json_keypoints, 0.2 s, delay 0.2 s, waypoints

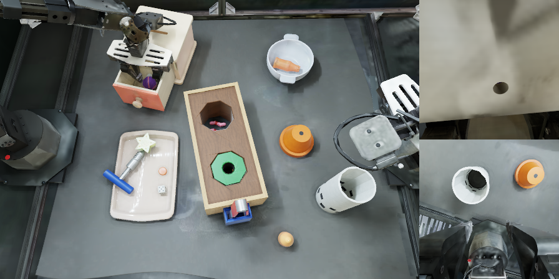R -73 -280 221, 0 1 -100, 93 37 1, 45. L 174 189 42, -1 -4 -100, -25 -97 4, 43. Camera -249 1 696, 37 4 -93, 2 -100 -4
{"right": {"points": [-73.5, -281.3, 341.2, -103.3, -291.8, 221.0, -43.4, -267.7, 221.4]}, "left": {"points": [174.7, 194.8, 161.7, 165.8, 159.2, 43.3, 181.7, 219.6, 40.5]}}

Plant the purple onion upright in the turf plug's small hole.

{"right": {"points": [-73.9, -280.5, 342.0, -103.4, -290.8, 221.8, -44.2, -267.2, 222.2]}, "left": {"points": [175.6, 194.7, 157.9, 170.2, 170.4, 38.9, 180.0, 207.4, 37.1]}}
